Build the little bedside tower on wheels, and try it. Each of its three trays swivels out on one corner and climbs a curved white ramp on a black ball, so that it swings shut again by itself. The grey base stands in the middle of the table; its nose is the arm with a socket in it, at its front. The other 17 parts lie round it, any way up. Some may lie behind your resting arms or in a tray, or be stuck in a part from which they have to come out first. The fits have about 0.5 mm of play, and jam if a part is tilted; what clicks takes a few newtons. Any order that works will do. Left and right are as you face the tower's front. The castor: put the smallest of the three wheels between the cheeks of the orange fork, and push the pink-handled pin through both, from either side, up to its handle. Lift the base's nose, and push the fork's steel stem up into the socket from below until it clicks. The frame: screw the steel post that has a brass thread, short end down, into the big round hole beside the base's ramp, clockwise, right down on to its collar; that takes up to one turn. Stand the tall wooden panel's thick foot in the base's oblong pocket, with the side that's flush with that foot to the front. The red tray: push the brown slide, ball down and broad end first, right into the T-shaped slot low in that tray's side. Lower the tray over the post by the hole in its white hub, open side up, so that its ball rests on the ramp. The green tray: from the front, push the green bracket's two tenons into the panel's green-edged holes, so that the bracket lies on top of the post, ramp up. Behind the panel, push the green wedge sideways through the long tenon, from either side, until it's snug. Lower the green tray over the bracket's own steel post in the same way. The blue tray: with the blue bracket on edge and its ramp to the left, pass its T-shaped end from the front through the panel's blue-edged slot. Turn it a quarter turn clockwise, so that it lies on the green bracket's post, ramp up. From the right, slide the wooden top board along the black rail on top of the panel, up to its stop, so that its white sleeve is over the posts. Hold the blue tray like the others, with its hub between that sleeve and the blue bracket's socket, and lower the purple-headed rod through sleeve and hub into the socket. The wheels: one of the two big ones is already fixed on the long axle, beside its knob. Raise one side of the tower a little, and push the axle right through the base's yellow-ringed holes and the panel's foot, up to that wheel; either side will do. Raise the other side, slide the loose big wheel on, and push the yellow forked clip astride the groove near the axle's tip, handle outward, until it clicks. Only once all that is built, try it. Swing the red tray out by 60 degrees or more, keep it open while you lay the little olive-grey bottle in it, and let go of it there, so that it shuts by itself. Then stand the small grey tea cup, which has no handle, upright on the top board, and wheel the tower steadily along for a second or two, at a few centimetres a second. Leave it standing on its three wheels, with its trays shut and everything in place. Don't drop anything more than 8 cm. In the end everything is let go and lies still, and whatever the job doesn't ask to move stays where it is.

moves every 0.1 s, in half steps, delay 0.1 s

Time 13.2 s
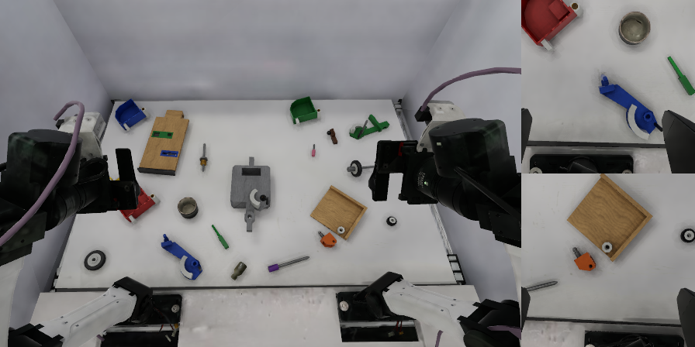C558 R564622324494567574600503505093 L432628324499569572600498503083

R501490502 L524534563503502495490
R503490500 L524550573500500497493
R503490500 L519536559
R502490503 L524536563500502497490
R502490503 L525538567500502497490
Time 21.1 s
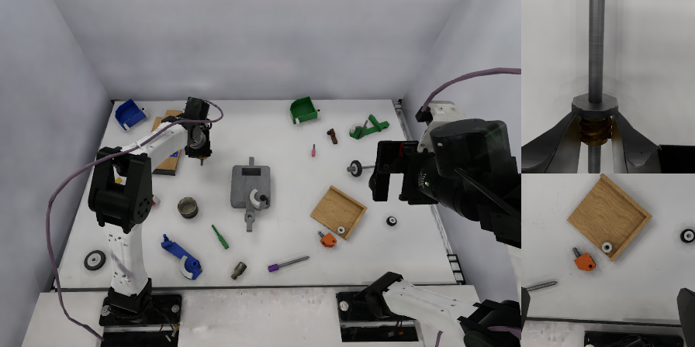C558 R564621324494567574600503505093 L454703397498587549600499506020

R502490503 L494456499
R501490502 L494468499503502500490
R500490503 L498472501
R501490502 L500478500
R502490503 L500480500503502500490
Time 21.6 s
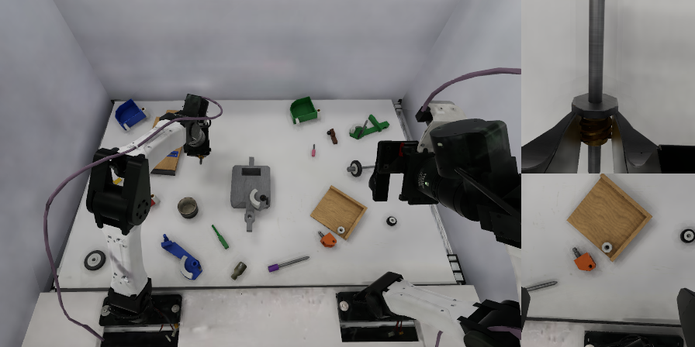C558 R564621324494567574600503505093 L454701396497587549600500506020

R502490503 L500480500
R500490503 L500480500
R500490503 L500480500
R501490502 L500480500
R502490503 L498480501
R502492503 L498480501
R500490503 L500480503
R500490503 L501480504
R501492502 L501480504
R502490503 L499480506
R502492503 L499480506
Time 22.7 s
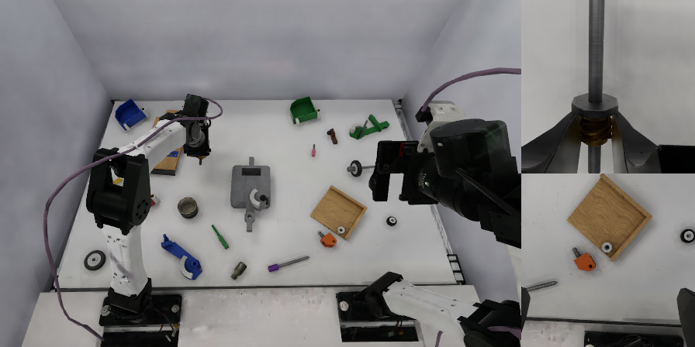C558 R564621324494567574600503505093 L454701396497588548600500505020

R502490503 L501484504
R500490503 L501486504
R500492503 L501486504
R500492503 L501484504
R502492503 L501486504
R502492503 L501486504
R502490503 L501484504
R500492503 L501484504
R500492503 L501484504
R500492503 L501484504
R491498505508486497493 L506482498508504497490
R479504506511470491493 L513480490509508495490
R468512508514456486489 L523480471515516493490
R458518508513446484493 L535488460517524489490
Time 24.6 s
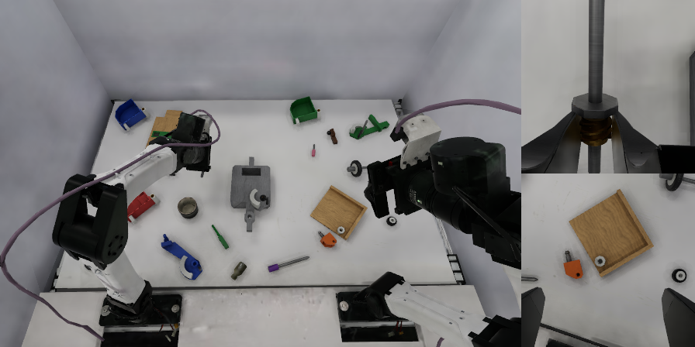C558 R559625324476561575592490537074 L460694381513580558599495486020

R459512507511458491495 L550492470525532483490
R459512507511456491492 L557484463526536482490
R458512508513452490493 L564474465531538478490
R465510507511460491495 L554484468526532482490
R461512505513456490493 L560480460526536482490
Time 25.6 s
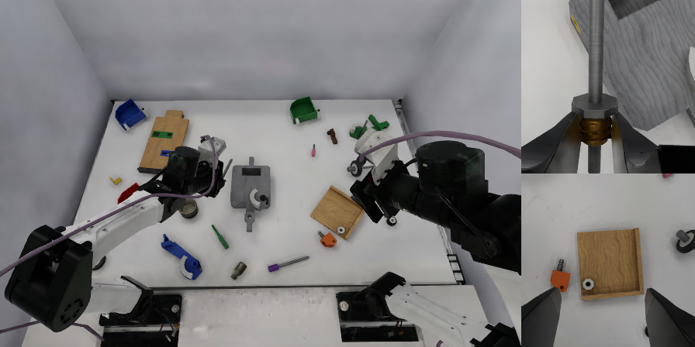C558 R549631325452559565564473572051 L474688362547559566585489449020

R461516503510456490493 L560478453525536480490
R460516504511452491493 L561472452529540479490
R462516504509458493495 L552478459525534483490
R460518504508456491500 L557474450526538482490
R457518503510452490500 L560468447529540479490
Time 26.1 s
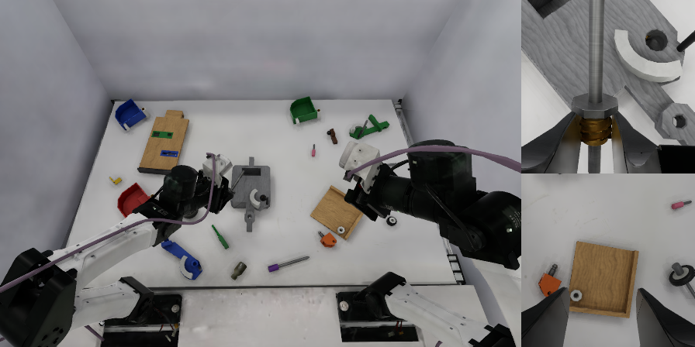C558 R545633325444560557546465582043 L481685352562548562574489434020

R461516503508458491500 L552480453524534481490
R460520501508454491500 L555478444525538480490
R459520499510450490500 L559470443529538479490
R463516499508456494500 L550476450526532482490
R462520497507454492500 L554470442528536481490
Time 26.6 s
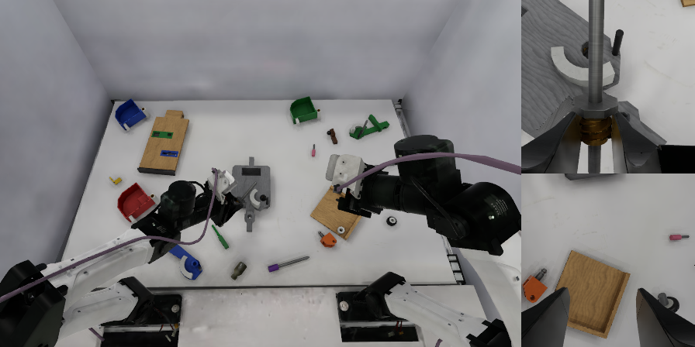C558 R540636326436562545521458588043 L489682341578534553558494419020

R462522497508452491500 L555466441529538479490
R466520496507458492500 L546474451525532480490
R464524493505456491500 L551472442527536479490
R463526491505452491500 L552468436529538479490
R467524490502458493500 L545472447526532482490
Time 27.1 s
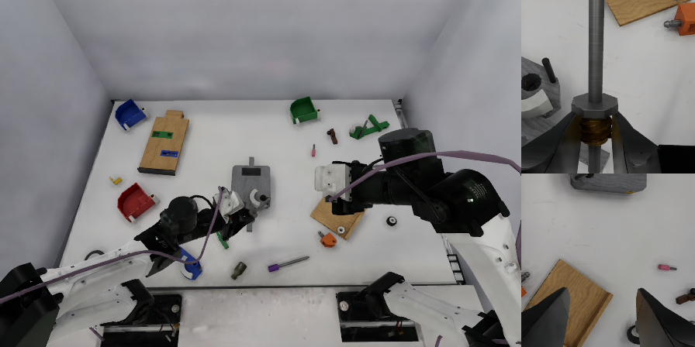C558 R535639329433565535499452588043 L497678331589521541542501409020

R465526484504452492500 L531478462519524485490
R462528481504448489500 L516486485511514489490
R458532479503440485500 L509494495507508492490
R455534479503438485500 L506502495503506495490
R457528478506436485500 L505506496503506498490
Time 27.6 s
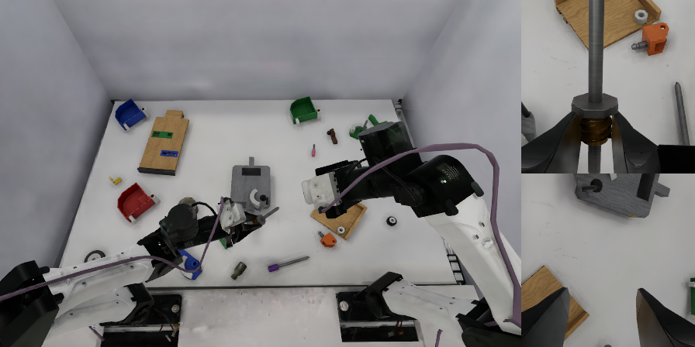C558 R530644330432570521473449582043 L501674325594513533532506405020

R459518477509436488500 L505506496503506498490
R459512477509434488500 L505506496503506498490
R459514477507436489500 L505506496502506496490
R459520474504438489500 L505506496502504496490
R462524471503444490500 L505506496
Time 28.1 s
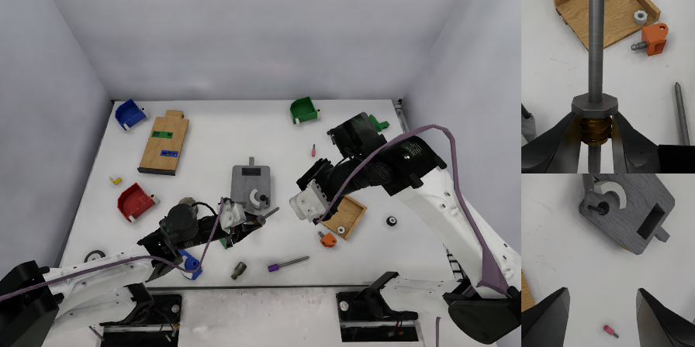C558 R523649332437577504442449563043 L502674325594513532531507405020

R471516470499458493500 L503508498
R476514470496470498500 L503508498
R481512472496482501500 L503508498
R482514474494488502500 L504508499
R483518475491490502500 L504508499
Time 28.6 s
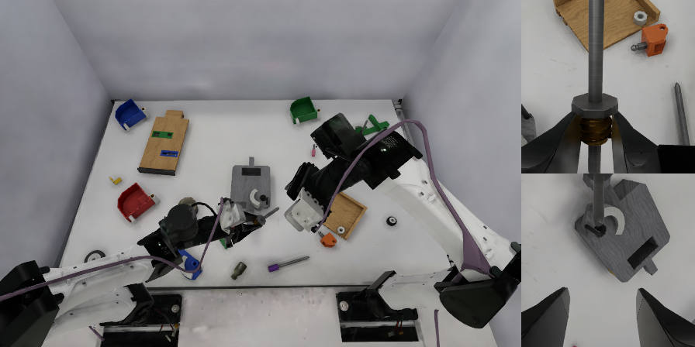C558 R518652330441580495428450549043 L502674325594512532531507405020

R485522478491494502500 L505508496
R486524483490494500500 L503508498
R485524481490494500500 L503510498
R486522483490496500500 L503510498
R491522482490498500500 L503510498
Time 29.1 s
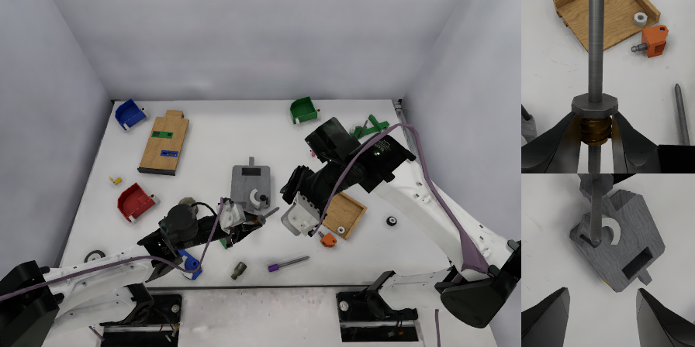C558 R516654329440580493427449546043 L502674325594512532531507405020

R495520484489498499500 L503510498
R498516484489500499500 L503508498
R499514483489500499500 L504508499
R499514483489500499500 L504502499
R499514483489500499500 L504496499
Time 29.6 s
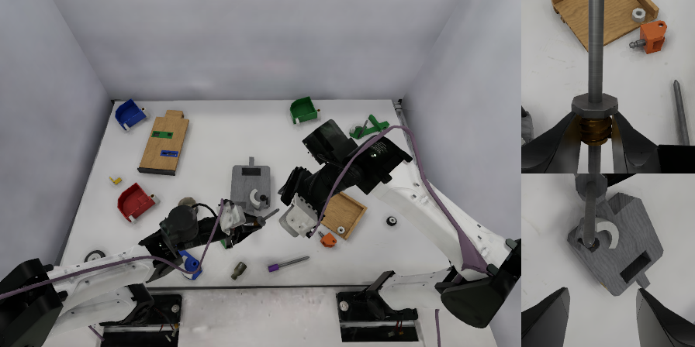C558 R515655329440580493427449545043 L502675325594512532531507405020

R499514483489500499500 L503496500
R501514482489500499500
R501514482489500499500
R501514482489500499500
R501514482489500499500
R501514482489500499500
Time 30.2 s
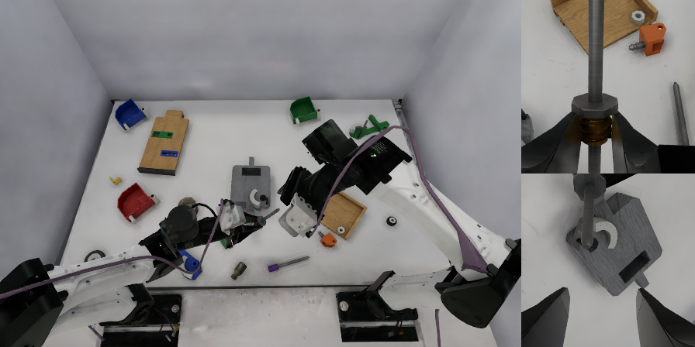C558 R515655329440580493427449545043 L502675325594511531530507405020

R502512483490498497500
R500506487492498499500
R501502489493498501500
R501502489493498501500
R501502489493498501500
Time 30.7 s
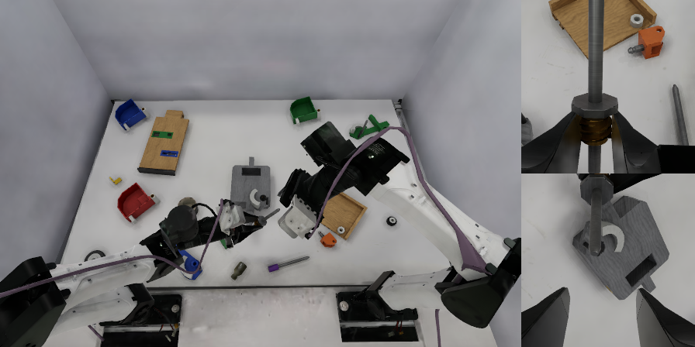C558 R515656329441580492427450546043 L502674325595510531530508405020

R500502490493498501500
R501502489493498501500
R500502490494498499500
R501502492
R501502492
R501502492
R501502492
R493516485492498499500
R485530478489498499500
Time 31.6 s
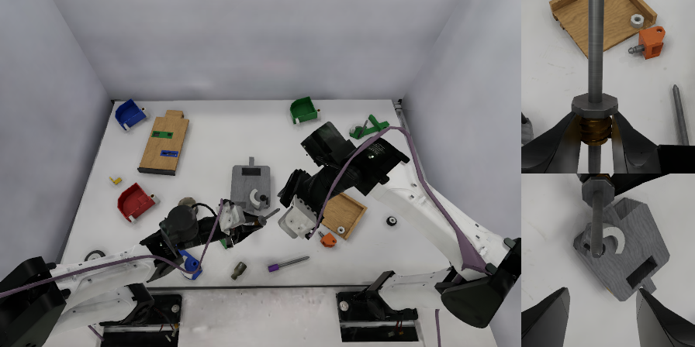C558 R515656328441580491427450546043 L502674325595510531530508405020

R485530481490498497500
R479530489
R474522500
R477520503
R478520507
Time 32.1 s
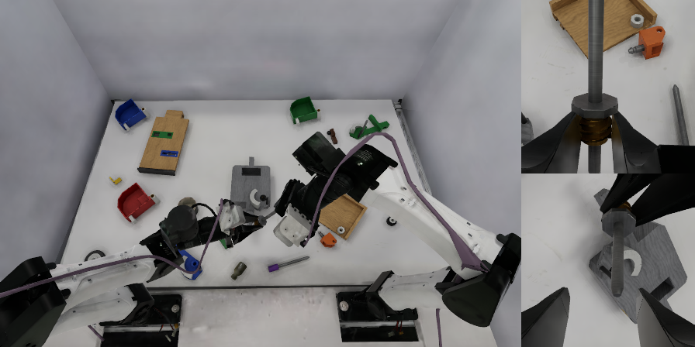C558 R513662324443581485424455548043 L502674325595510531530508405020

R480514510504504505500
R480516510505502503500
R483512511
R486510511504502502500
R487510513
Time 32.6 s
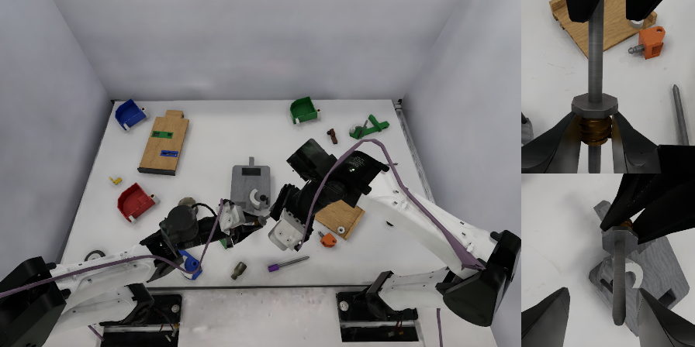C558 R510665323442580485425455548043 L502674325595510531530508405020

R490510513
R491508512
R492502516508502501474
R492500519511502501474
R494500518511502501466
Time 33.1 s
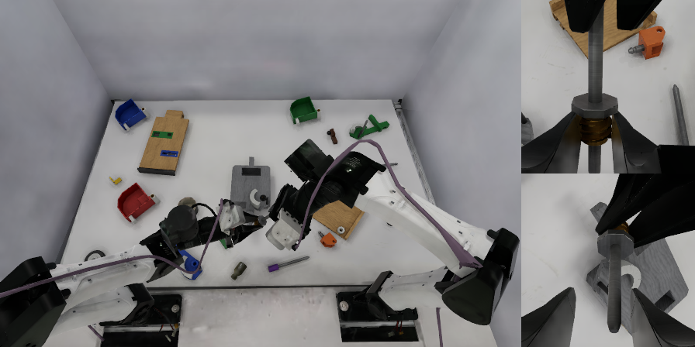C558 R509666324441580485425454548026 L502674325595510531530508405020

R497502515508504501483
R503504513506504498491
R506506511505504496494
R506504511505504496494
R506504511505504496494
R506504511505504496494
R506504511505504496494
R506504511505504496494
R506504511505504496494
R506504511505504496494
R505504509
R505504509
R503504508
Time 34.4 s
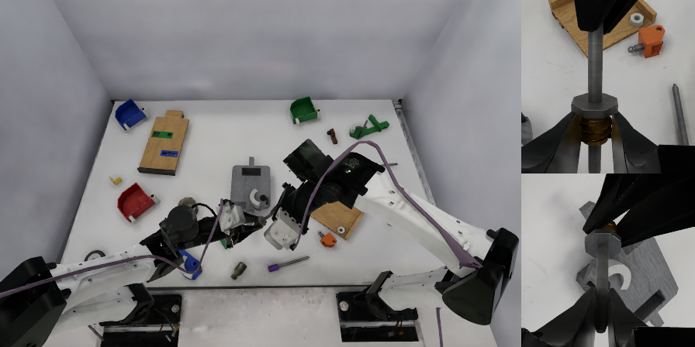C558 R508665325440579487426452547008 L502675325595511531530507405020

R505504506
R505504506
R505504506
R505504506
R505504506
R505504506
R504502505
R504502505
R504502502
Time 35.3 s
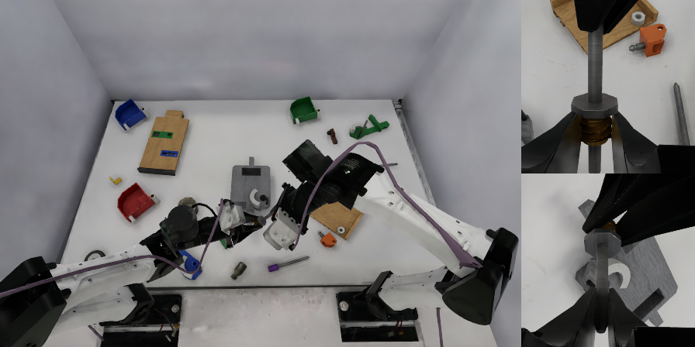C558 R507666325440579488426452547008 L502675325594511531530507405020

R504502502
R504502502
R504502502
R504500502
R504500502
R504500502
R504500502
R504500502
L502498499500502500518
L502498499500502500518
L502498499500502500517
R494494492497496505494
R486492488495494509494
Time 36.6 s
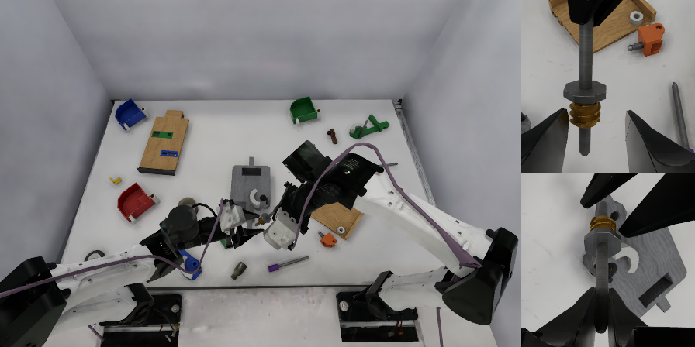C558 R510667327445583493425454547008 L502675325595511530530507405037

R486490488495494509494
R486490488495494509494
R484490487495494509494
R484490487495494509494
R486490488495494509494
R486490488495494509494
R486490488496494511494
R484490487495494509494
R484490487495494509494
R483488488496494511494
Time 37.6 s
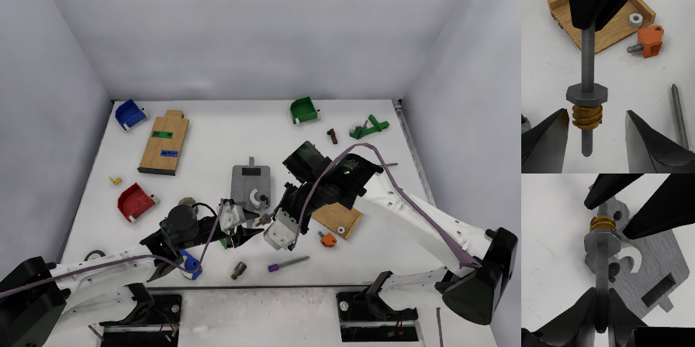C558 R510667327445583492425455548008 L502675325595511530529507405037

R484488490496494511494
R484488490496494511494
R484488490496494511494
R484488490496492511494
R483488488496492511494
R484488490496492511494 L475516494498496504500
R483488488496492511494 L447530488493494508500
R483488488496492511494 L449532487493494508500
R483488488496492511494 L441544473490496513500
R483488488496492511494 L443556463486500518500
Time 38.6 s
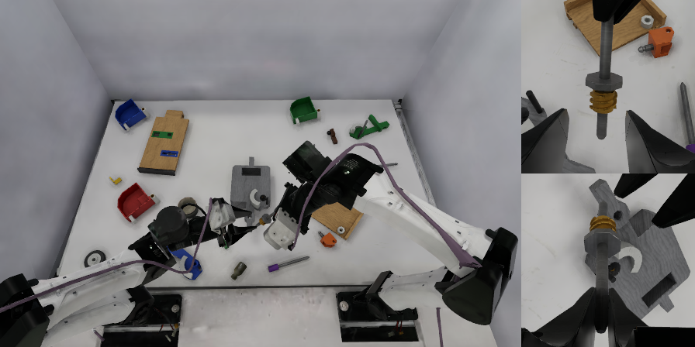C558 R510667327445583492425455548008 L497672325594508534533508406037

R483488488496492511494 L460556463486494531511
R484488490496494511494 L484550467488490540511
R487490493499494508494 L499566473489488547517
R490490497501496507494 L495568484490486549510
R493492501502496506494 L481572495493482546507
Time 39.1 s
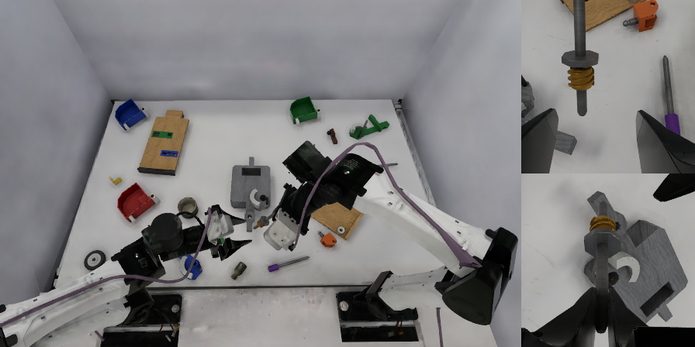C558 R509667325443581489425454548008 L494673318592520533532509406054

R493492501 L478570497495482545500
R494492502 L476558489503484549510
R494492502 L474548480510488551510
R494492502 L465536479517488553516
R495492504 L455530485521486555509
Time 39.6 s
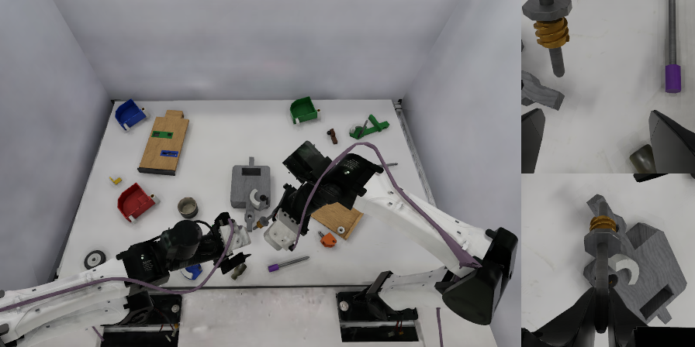C558 R509667325443581489425454548008 L493681314582543537534517407068

R495492504 L446526489525486557516
R495492504 L438520493530488558510
R494492502 L432514498533490558514
R494492502 L426510500536490558508
R494494502 L425500505540492557506
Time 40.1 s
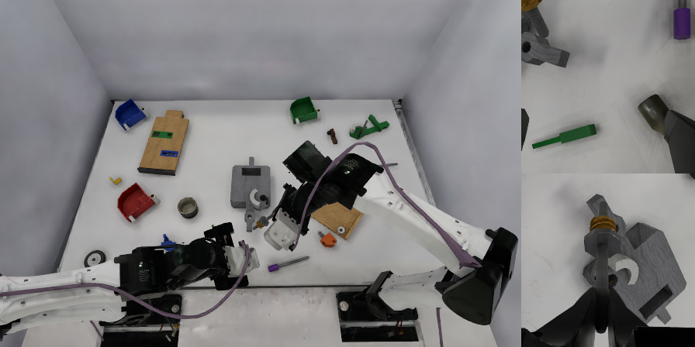C558 R509667325442581488425454548008 L487681309569557545527538411089

R494494502 L424492507545494557500
R495494504 L425482511548496554500
R495494504 L426472515551496552500
R497494502 L428462519554496549500
R496494501 L429454520557498547500
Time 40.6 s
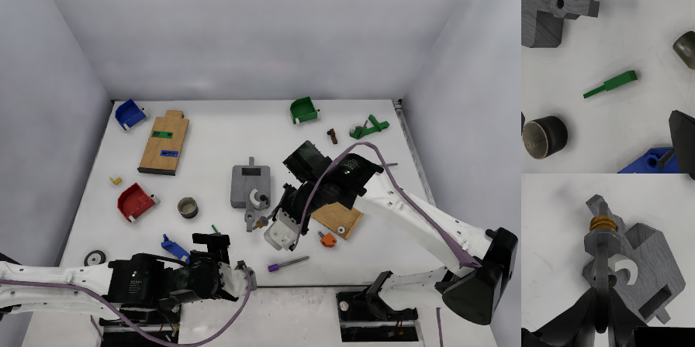C558 R509667325442581488425453548008 L478677307555561557512562422092

R496494501 L433446522559500543500
R496494501 L436438525561502541500
R496494501 L447434524561502539500
R496494501 L459430522562504533500
R496494501 L479438519558504528500
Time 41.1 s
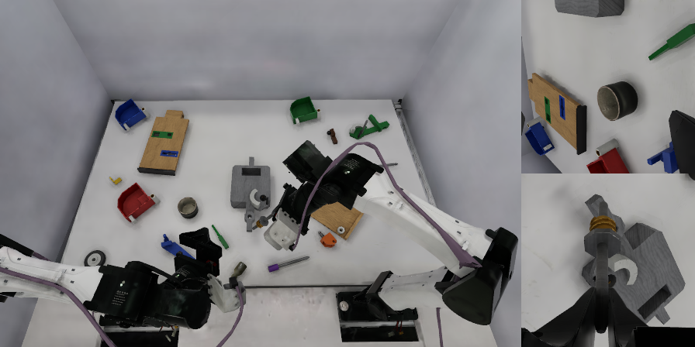C558 R509667325442581488425453547008 L471668307549554568497579439092

R497494502 L495448517557502527500
R498496501 L527468509550500522500
L557482501545500518500
L551486500533500510500
L561498500526500500500
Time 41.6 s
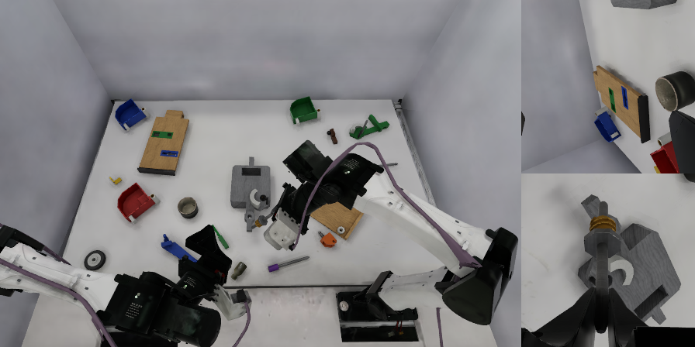C558 R508666325441580489426452547008 L475663307545543579481590462092

L566506499519498495500
L577518501518496494500
L557520504517494499500
L556528509518494496500
L554528513517496492500
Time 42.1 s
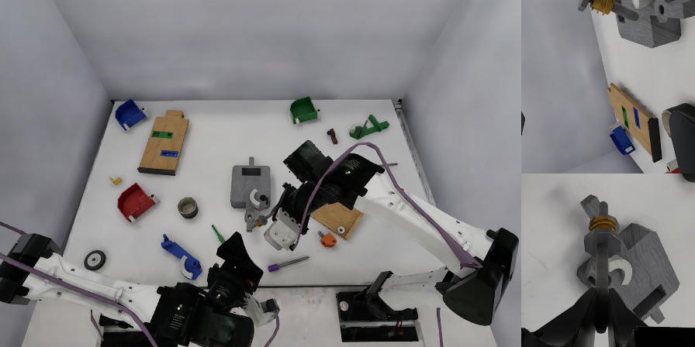C558 R508666325441580489426452546008 L488667306545539580478592467092

L564542516518494494500
L547542514517494499500
L544546517517494499500
L540546522518494496500
L542556528518492496500
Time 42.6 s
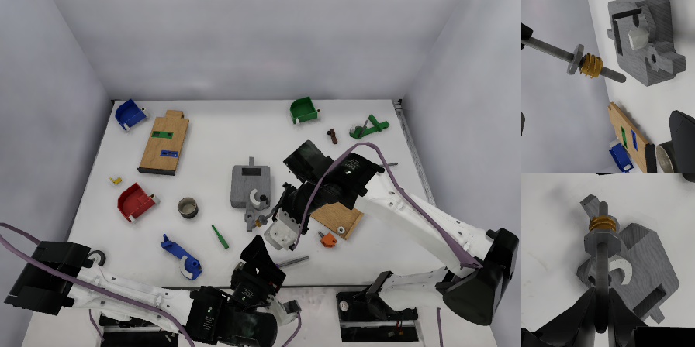C558 R508666325441580489426452546008 L501674307547535581481594471092

L531550524517494499500
L520542522516494498500
L512532521513494494500
L506534523512492496500
L500536523513492500500
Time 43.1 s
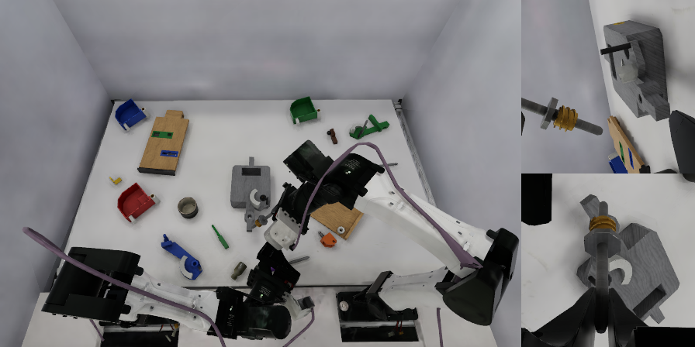C558 R508666325441580489426452546008 L509683311547530583483595475092

L495532519511494501500
L491526515511494501500
L488524514511494501500
L487524513510494503500
L486526514508492504500
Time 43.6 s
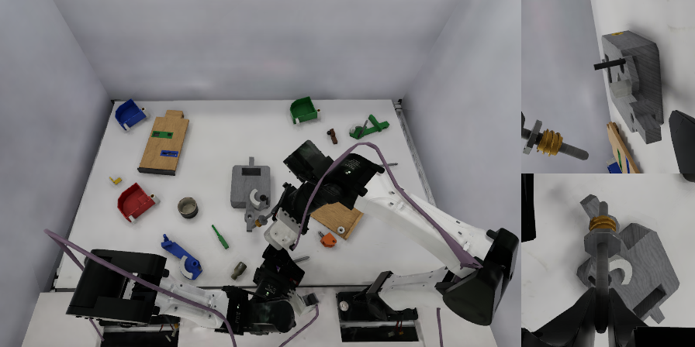C558 R508666325441580489426452546008 L512687313547526584485596478092

L484526512508492504500
L483522511508492504500
L481518508508494504500
L478512507507494505500
L475510507507494505500
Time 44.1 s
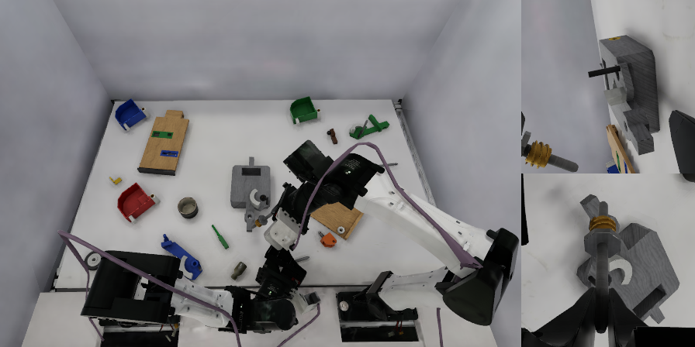C558 R508666325441580489426452546008 L514689314547525585485597480092

L472512507505492506500
L472514507505492506500
L472514507505492506500
L474514505505492506500
L474514505505492506500
L472514507505492506500
L472514507505492506500
L474514505505492506500
L474514505505492506500
L474514505505492506500
R496496508501500494494 L472514507505492506500
R491492515503500490494 L472514507505492506500
R482484535505500483494 L475514507505494506500
R476478550507500474494 L477512506505494506500
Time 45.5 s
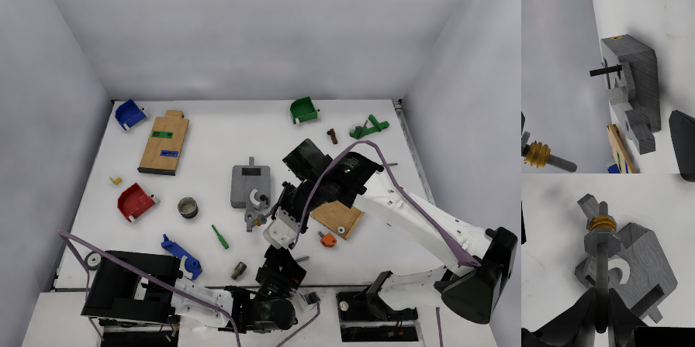C558 R507665326441580489426452546008 L513689314546524585485597480092

R474482567510498461494 L478512505504494505500
R476490570513498452494 L479510506504494505500
R484504561513494446494 L479510506504494505500
R495518552514492443494 L481510505504494505500
R510530545513492442494 L480510503504494505500
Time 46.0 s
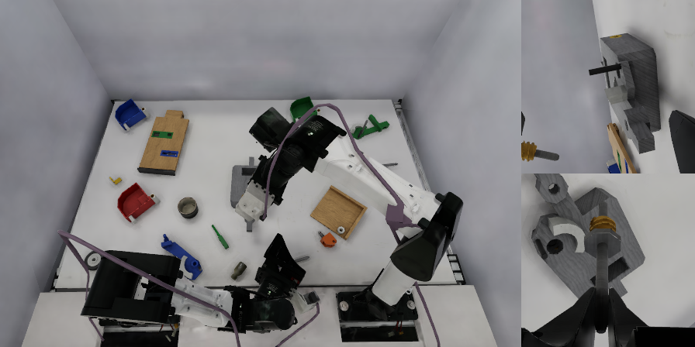C558 R497660341454589495418461542008 L513689314546525585485597480092

R519536544513490442494 L480510503504494505500
R531550539509488444494 L480510503504494505500
R539558533505486448494 L480510503504494505500
R545558525503486452494 L480510503504494505500
R541548523503488459494 L482510504504496505500
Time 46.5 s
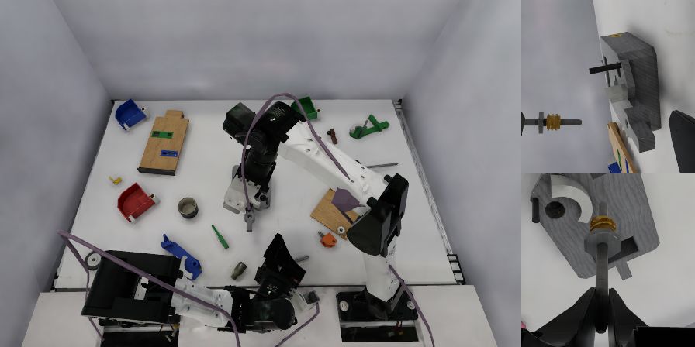C558 R496667350478597497408480535008 L512689315546524586485597481092

R534528514504490469494 L487510503
R531522511503492475494 L493506501
R530520509504494479494
R529524510502496480494
R530530509501496479494
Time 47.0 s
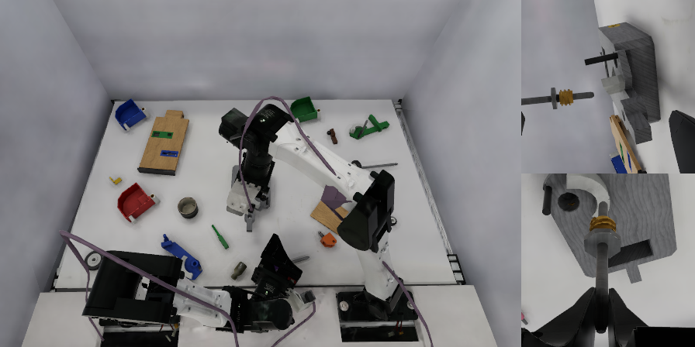C558 R498671352487599497405488529008 L510691315544524587483597481092

R532536505498498478494
R532540505497498477494
R529540508498498478494
R526534507500498480494
R525530506500498480494
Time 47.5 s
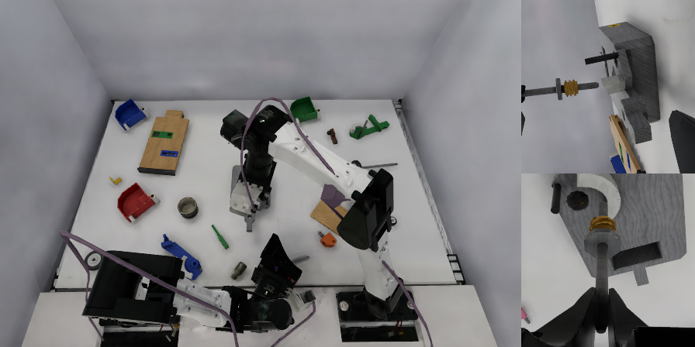C558 R500673353490599497404491528008 L510691315544524587484597481092

R522526505501498482494
R521524504499498483494
R521524504499498483494
R521522504499500483494
R521522504499500483494
